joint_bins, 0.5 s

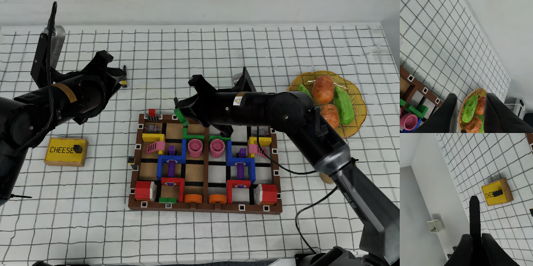R joints 32 84 -82 39 46 48, 305 7 330, 36 74 -56, -35 -45 -82, 7. L joints -19 75 -87 -13 52 -62, 339 131 381, 69 -42 -59, 37 -49 79, 18. Camera 0 -2 866, 42 -3 -91, -4 -100 2

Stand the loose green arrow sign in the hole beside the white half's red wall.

161 122 156 79 140 73 0 169 69 199 143 136 240 44
